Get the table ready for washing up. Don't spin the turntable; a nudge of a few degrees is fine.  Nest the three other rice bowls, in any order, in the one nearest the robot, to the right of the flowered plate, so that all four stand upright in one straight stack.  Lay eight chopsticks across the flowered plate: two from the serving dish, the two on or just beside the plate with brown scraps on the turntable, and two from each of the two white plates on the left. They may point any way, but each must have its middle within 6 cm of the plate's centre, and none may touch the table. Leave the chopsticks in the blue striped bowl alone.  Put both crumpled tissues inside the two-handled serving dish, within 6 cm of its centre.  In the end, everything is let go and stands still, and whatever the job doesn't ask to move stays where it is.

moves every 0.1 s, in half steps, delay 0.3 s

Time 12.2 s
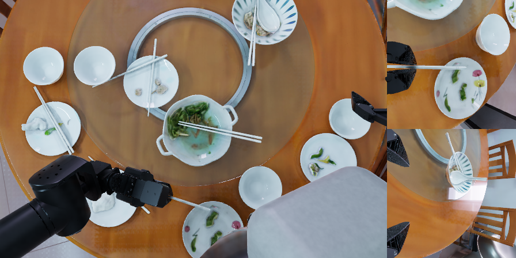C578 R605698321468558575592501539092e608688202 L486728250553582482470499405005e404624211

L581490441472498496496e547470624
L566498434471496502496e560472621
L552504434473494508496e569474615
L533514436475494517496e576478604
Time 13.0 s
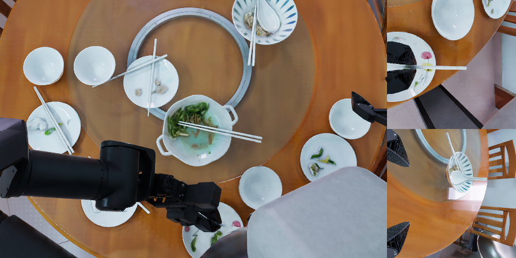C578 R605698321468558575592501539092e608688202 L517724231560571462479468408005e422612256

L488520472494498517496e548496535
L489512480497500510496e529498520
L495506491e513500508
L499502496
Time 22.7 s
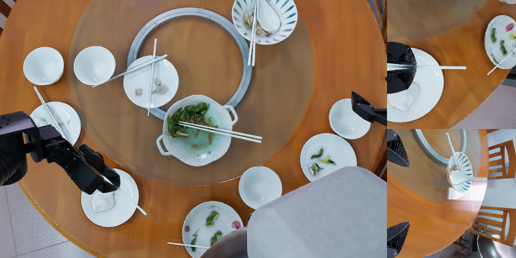C578 R605698321468558575592501539092e608688202 L446732257539585465434500425005e406618228

L502488502
L502496500
hold
hold
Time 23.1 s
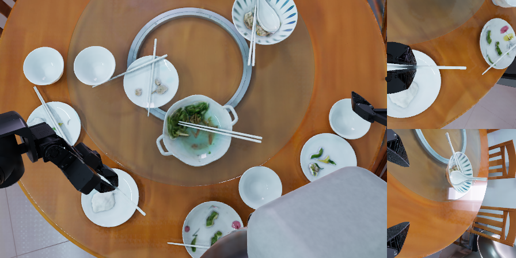C578 R605698321468558575592501539092e608688202 L446727257540585465434500425005e405617224

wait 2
L512498504500500498497e501498506
L540494514501496492497e504494517
L581486527500490486497e509490534
L615480530497486481497e514486546
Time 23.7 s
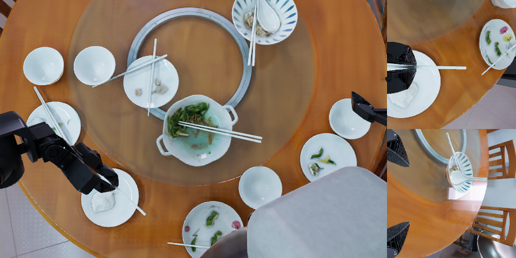C578 R605698321468558575592501539092e608688202 L447727257540585465434500425005e405617224

L643476528493484479497e522482560
L659476518489480478497e529480571
L667478503484478482497e536480578
L664486482478476487497e543482581
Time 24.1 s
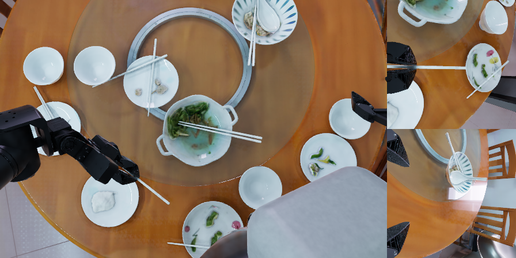C578 R605698321468558575592501539092e608688202 L465723263552579469442507419005e407614231

L653496461473474494497e551484582
L630510437467476504497e557486581
L603522411466478511497e564490578
L575530393467482520497e567492572
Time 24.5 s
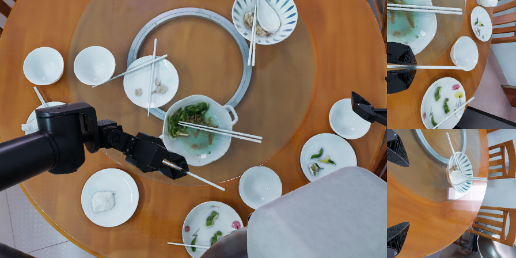C578 R605698321468558575592501539092e608688202 L498719265567569473460502408005e415611246

L545534377468488528497e566496564
L517534375472492530497e565500555
L499528379476496529497e558502546
L483522393480500528497e549502537
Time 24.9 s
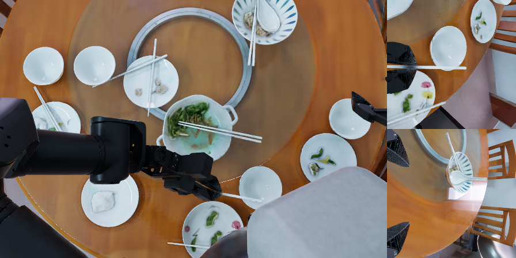C578 R605698321468558575592501539092e608688202 L517724249565569469479477405005e427608260

L479512416485504522497e539502526
L485506449492504513497e524502515
L495502481e509502505
L499500494
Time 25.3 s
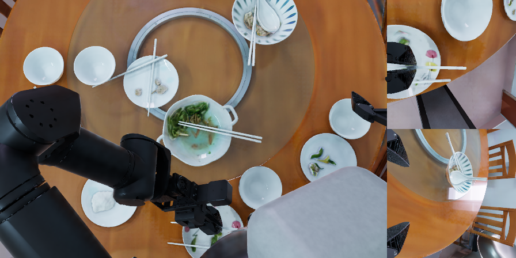C578 R605698321468558575592501539092e608688202 L517729228552575460489459409005e437608269

L500502498
hold
hold
hold
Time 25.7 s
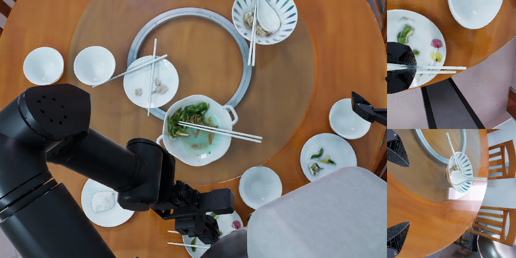C578 R605698321468558575592501539092e608688202 L515730223548576457489457411005e439609270

hold
L501512496
L499522490
L498526486
L498526486
L499518490
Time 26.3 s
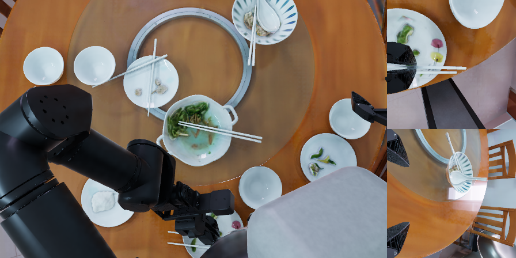C578 R605698321468558575592501539092e608688202 L515731223548577457489457410005e440610270

L499516490
L499518490
L500520488
L499518490
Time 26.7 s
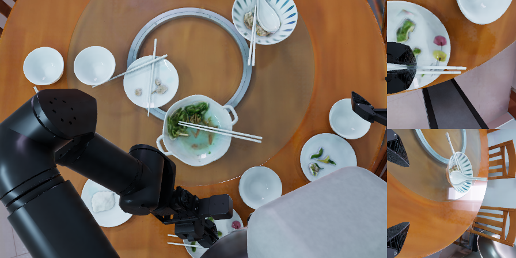C578 R605698321468558575592501539092e608688202 L515736220548577457489457410005e440615271

L499510494
L500504498500500500514
L502500500500500500511
L502500502500500500508
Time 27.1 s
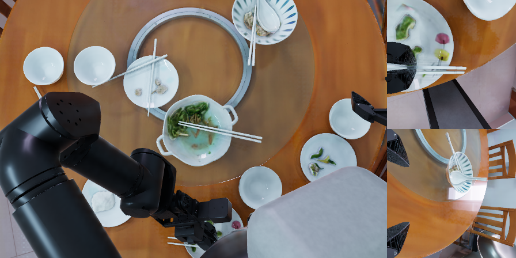C578 R605698321468558575592501539092e608688202 L515739218548576457489457411005e440619271

hold
hold
hold
hold
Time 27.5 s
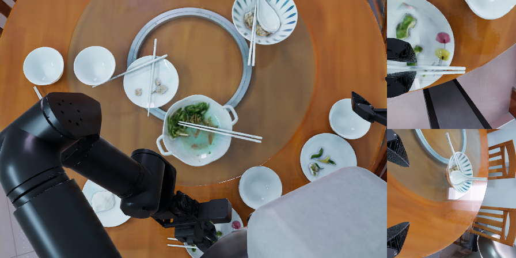C578 R605698321468558575592501539092e608688202 L515739218548577457489457411014e440619271

L501490506
L503478510
L502472514
L503478510
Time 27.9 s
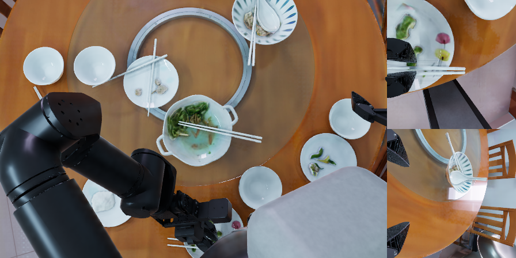C578 R605698321468558575592501539092e608688202 L515739218548577457489457411014e441618271

L501478510500500500530
L503474510500500500530
L502474514500500500523
L501484508500500498509
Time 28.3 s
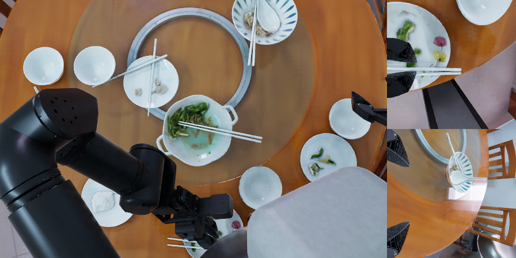C578 R605698321468558575592501539092e608688202 L515735221548577457489457411017e440614271

L500494502
hold
hold
hold
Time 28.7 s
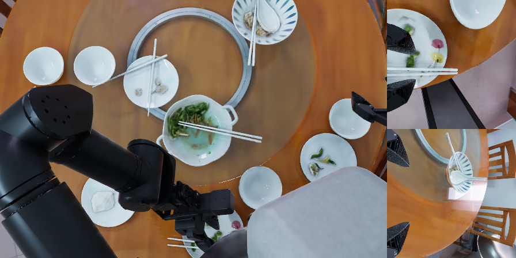C578 R605698321468558575592501539092e608688202 L515731223548577457489457410043e440610271

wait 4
L510502532505502497500e498498500
L528502615518506488500e491494495
L544492720537510481500e482490487
L542466795551512479500e474486480
L521434812555510483500e473484478
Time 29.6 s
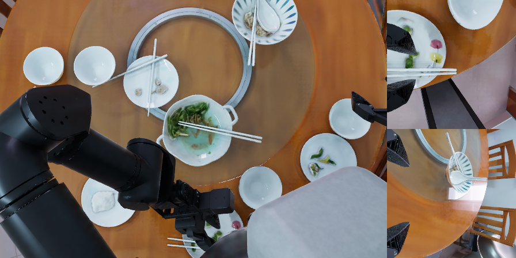C578 R605698321468558575592501539092e608688202 L516731227549576458487459410043e439610270

L498418776548504490500e476486481
L488432684531500494500e484490486
L495466580512498498500e493496495
L499492518
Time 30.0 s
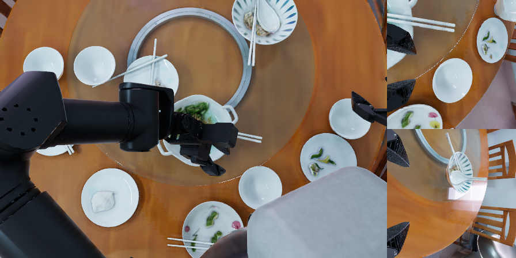C578 R605698321468558575592501539092e608688202 L521723279555580477475490404043e434607267

hold
hold
hold
hold
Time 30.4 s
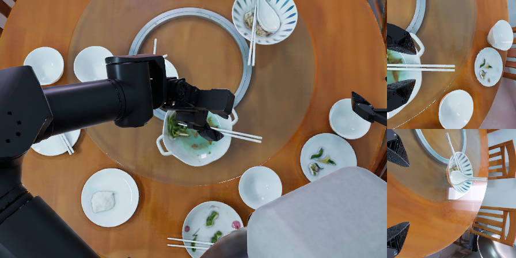C578 R605698321468558575592501539092e608688202 L520716296557581485475500403044e433606265

hold
L500512500500500500489
L500524500500500500489
L500532498502500500491
L498532498
L501532496
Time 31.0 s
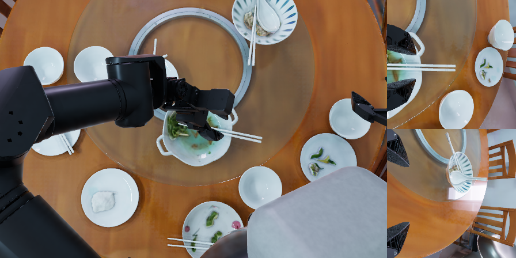C578 R605698321468558575592501539092e608688202 L520718296557581485475500403039e433607266

L500532498
L500528498
L498528498
L500528500
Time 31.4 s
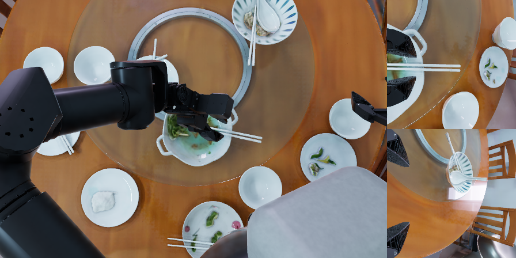C578 R605698321468558575592501539092e608688202 L520724296557581486475500403033e434611267

L500532500
L500520500
L500514498
L500510500
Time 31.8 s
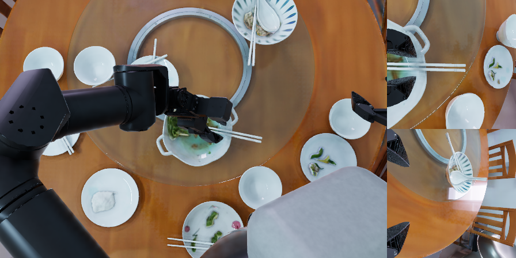C578 R605698321468558575592501539092e608688202 L520729295557581486475500403033e435615268

L500508500500502500468
L500504502500502500468
L500502500500500500477
L500500500500500500491
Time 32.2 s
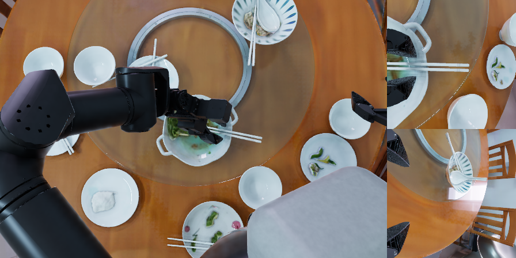C578 R605698321468558575592501539092e608688202 L520732295557581486475500403028e436617269

L500500500500500500491
L500500498500500500491
L500488498
L500476500
L500480502
L500478502
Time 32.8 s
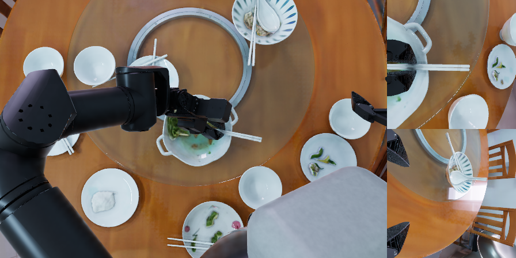C578 R605698321468558575592501539092e608688202 L520732295556581485475500403010e436617269

L500474498
L500468500
L500468500
L500466500
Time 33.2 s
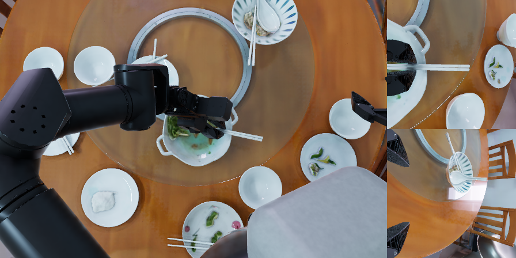C578 R605698321468558575592501539092e608688202 L520728295556581485475500403010e435614268

L502466500
L502476500
L502478500
L500474500
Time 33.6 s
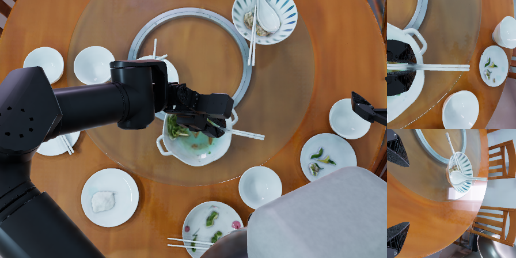C578 R605698321468558575592501539092e608688202 L520722295556581485475500403010e434610267

L500468502
L500466500
L502468500
L502468500
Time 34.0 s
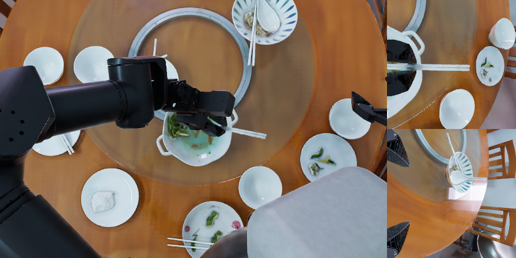C578 R605698321468558575592501539092e608688202 L520717295556581485475500403010e433607266

L500476500
L500486500
L500496500
hold
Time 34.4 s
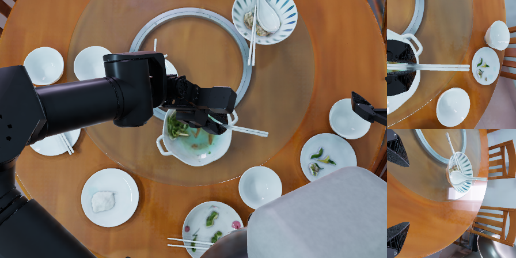C578 R605698321468558575592501539092e608688202 L520712295556581485475500403010e432603264

hold
L510510475494498499491e502502502
L525538407481492503491e512506512
L528570314464490513491e527512524
L506582238452492526491e536516531
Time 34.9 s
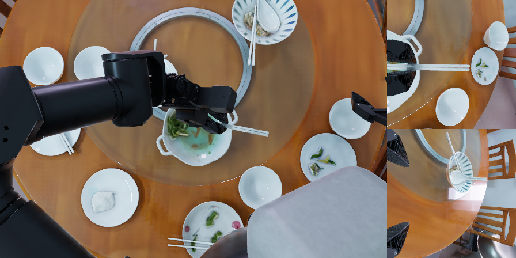C578 R605698321468558575592501539092e608688202 L521711295557581485475500403010e432603264

L471566215451496536491e540518530
L445536240459502535491e535516525
L450512323472506524491e524512515
L474502424488504511491e509506507
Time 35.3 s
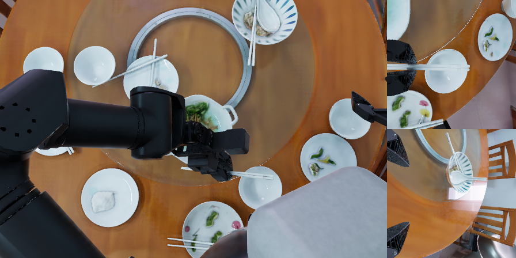C578 R605698321468558575592501539092e608688202 L523723258548582470486473405010e437605268

L494502485
hold
hold
hold
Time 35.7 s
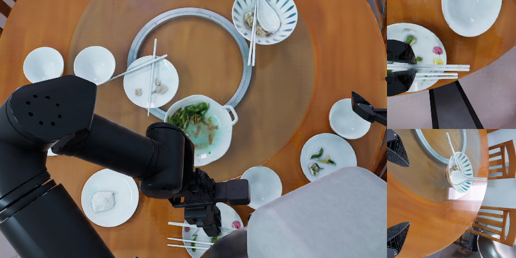C578 R605698321468558575592501539092e608688202 L516727229536582456489456411010e441607271

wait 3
L501510494
L500520488
L498526486
L498528486
L498528486
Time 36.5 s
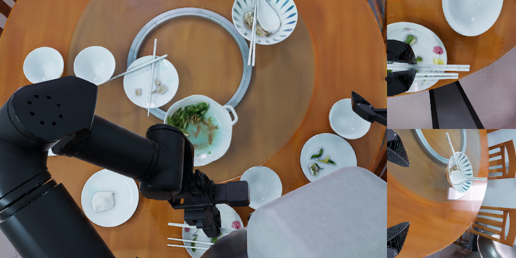C578 R605698321468558575592501539092e608688202 L516728228536582456489457410010e441608271

L498526486
L498526488
L498526488
L498524488
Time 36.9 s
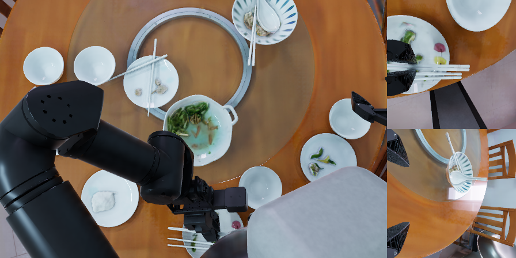C578 R605698321468558575592501539092e608688202 L516733225536582456489457410010e442613272

L498524488
L499514494500500502514
L498506498500500502510
L499502504500500500508
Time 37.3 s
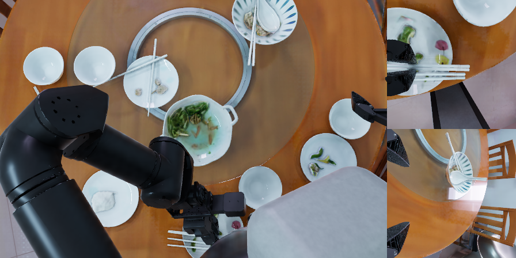C578 R605698321468558575592501539092e608688202 L515738222536582456489457411010e442618272

L499502504
hold
hold
hold
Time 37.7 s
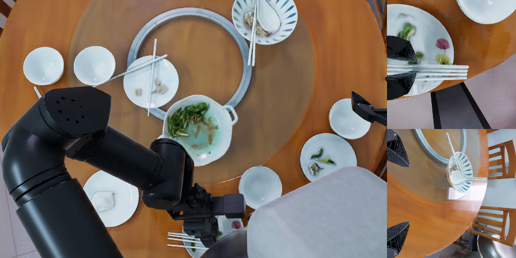C578 R605698321468558575592501539092e608688202 L515739222536582456489456411019e443619273

L501490506
L502478512
L504472517
L502478512
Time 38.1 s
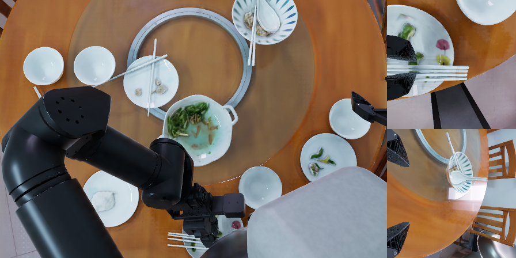C578 R605698321468558575592501539092e608688202 L515739222536582456490456411019e443619273

L500478512500500500540
L500474512500500500540
L504472517502500500540
L504472515502500500531
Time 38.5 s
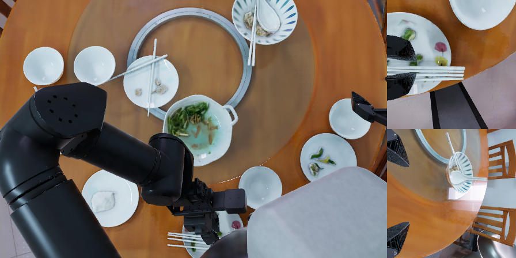C578 R605698321468558575592501539092e608688202 L515735224536582455490456411023e442615272

L502472516500502500520
L501482510500502500511
L501492506
hold
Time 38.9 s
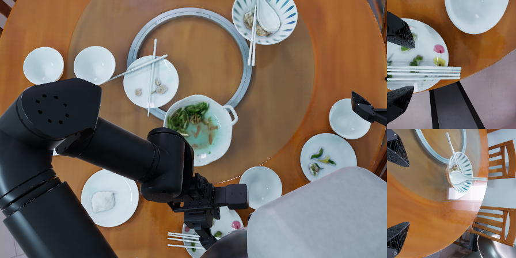C578 R605698321468558575592501539092e608688202 L516729227536582456490456411070e442610272

hold
hold
hold
hold
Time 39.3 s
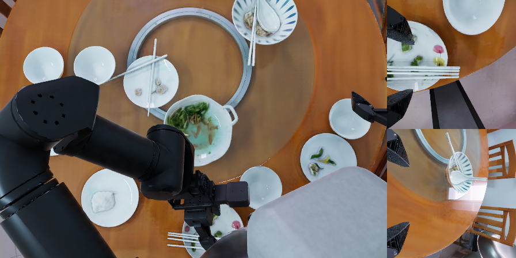C578 R605698321468558575592501539092e608688202 L516728228536582456489456411077e441608271

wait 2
L491506509502498502500e494498497
L462516527507496507500e485488490
L420530551514494512500e471476478
L379540570522490519500e458464466
L350540578525486524500e450458455
L328534575525486524500e445454444
L313526565525484526500e441456433
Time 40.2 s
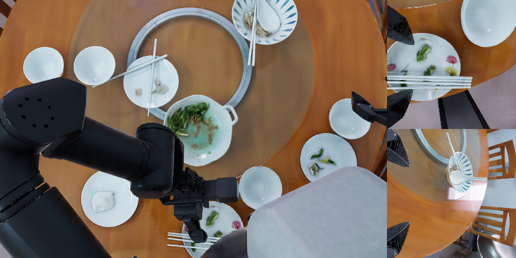C578 R605698321468558575592501539092e608688202 L505732235532587463494463407077e437605268

L308516546523482525500e440460423
L317508525521484523500e443466419
L334506505517486521500e449474418
L360504489514486516500e454484421
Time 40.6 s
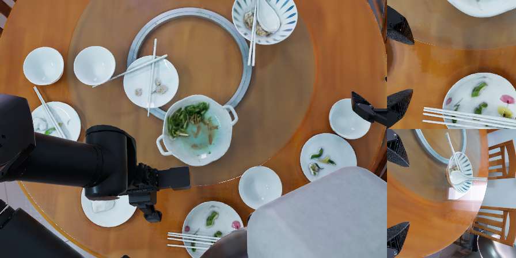C578 R605698321468558575592501539092e608688202 L472738249519597482507481402077e427597257

L386504478512488512500e462490428
L415504474509490509500e470494439
L441504474505492507500e478498455
L464504483e488500472
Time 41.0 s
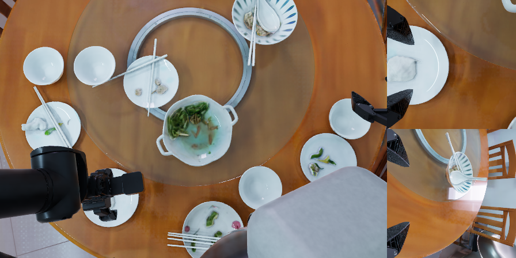C578 R605698321468558575592501539092e608688202 L441739251507600496517495402077e417592241

L483502492e495500489
L494500499
hold
hold
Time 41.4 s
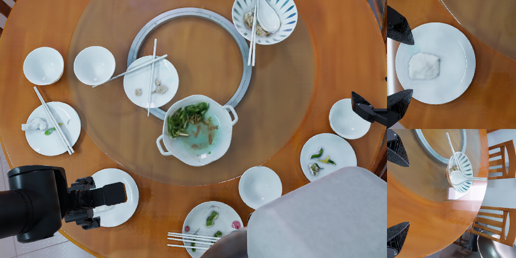C578 R605698321468558575592501539092e608688202 L431740247504600500521499402077e413591233

hold
L498512500500506500500
L498524500500512500500
L500530500500514500500
L500522500498510500500
L500522498
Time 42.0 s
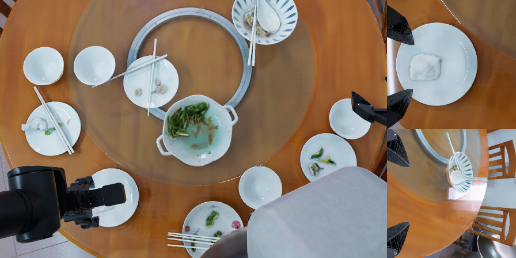C578 R605698321468558575592501539092e608688202 L430741247503600500518499402077e413592234

L500524500
L500520498
L500514500
L500510502
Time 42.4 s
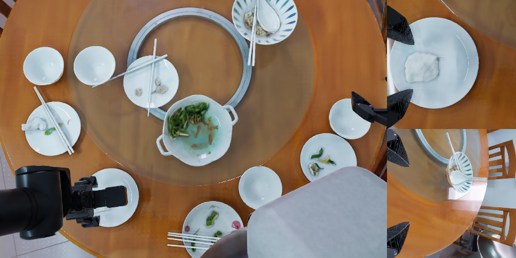C578 R605698321468558575592501539092e608688202 L430746247504600499512499401077e412597235

L500510502
L500508500
L498506500502500500491
L498502502502500500491
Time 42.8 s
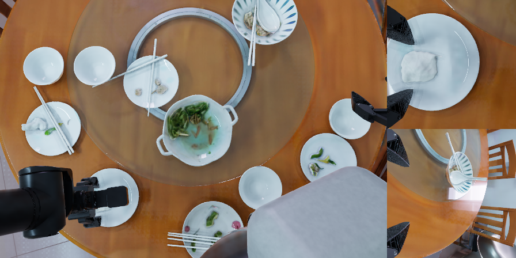C578 R605698321468558575592501539092e608688202 L430748247504600499512498401077e411600236

L498502500500500500487
L500502500500500500491
L498502500500500500489
L498500500500500500491
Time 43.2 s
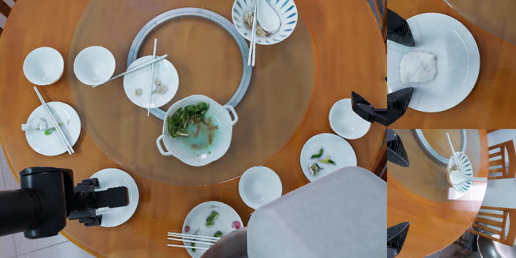C578 R605698321468558575592501539092e608688202 L430749247504600500512499401070e411601235

L498502498500500500488
L498498500500502502491
L498498498500500502480
L496494499500500502482
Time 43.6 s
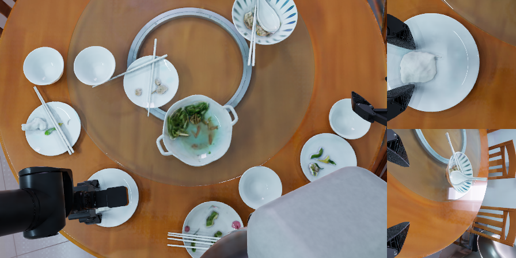C578 R605698321468558575592501539092e608688202 L430749247504600499512499401060e411600235

L496496499500500500486
L498498498500500500492
L498500498500500500492
L498500500500502500492
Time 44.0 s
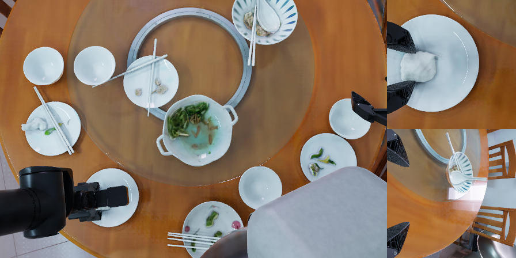C578 R605698321468558575592501539092e608688202 L430748247504600499512499401047e411600235

L500492500
L500484500
L502474498
L501470496
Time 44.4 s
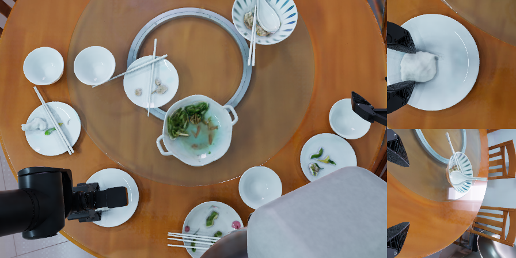C578 R605698321468558575592501539092e608688202 L430748247504600499512499401047e411599235

L500470498
L500470498
L500480498
L500492498
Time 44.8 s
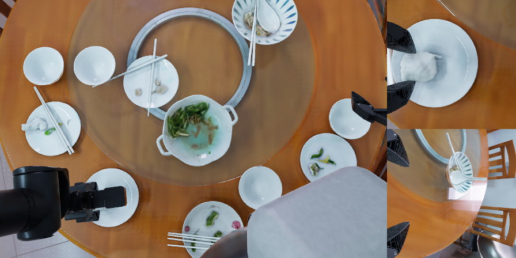C578 R605698321468558575592501539092e608688202 L430743247504600500512499401047e412594235

hold
hold
hold
hold
